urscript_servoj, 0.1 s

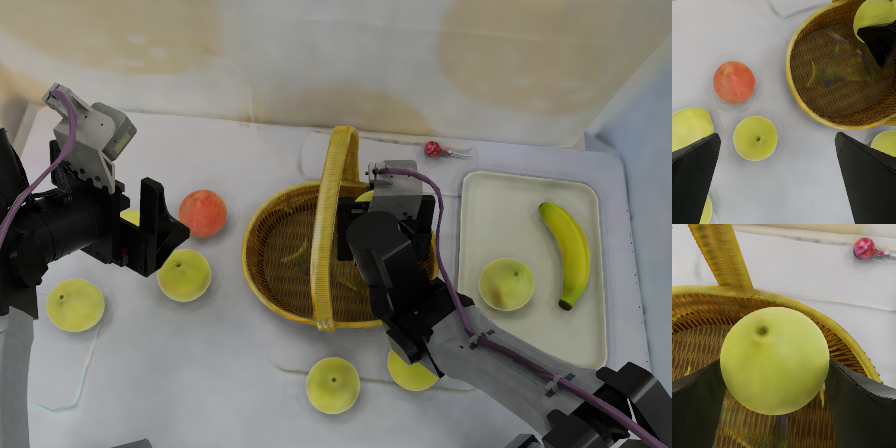R joints 36 83 35 17 30 18, 347 -69 94, 90 4 -44, 3 -100 -1, 70. L joints 14 66 68 -52 40 24, 285 199 246, 64 -51 -58, -50 -85 19, 87. Camera 3 4 864, 40 -2 -92, -1 -100 2
servoj([0.6364, 1.4521, 0.6166, 0.2995, 0.5262, 0.3084]) # right
rq_move(50) # right
servoj([0.2415, 1.1529, 1.1886, -0.8993, 0.6999, 0.4119]) # left
rq_move(1) # left

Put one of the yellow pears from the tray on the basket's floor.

servoj([0.6518, 1.4294, 0.6013, 0.3130, 0.5345, 0.3282]) # right
rq_move(93) # right
rq_move(0) # left
